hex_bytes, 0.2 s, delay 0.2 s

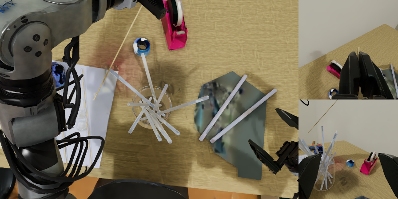R 250 431 33, -74 -10 67, 68 -8 73, 78. L 36 256 250, 67 34 66, 71 -5 -70, 2. Camera 701, 4 98 20, 100 -4 0

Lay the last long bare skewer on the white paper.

8008008008008008000A179979D80D7FB7BB813FFF
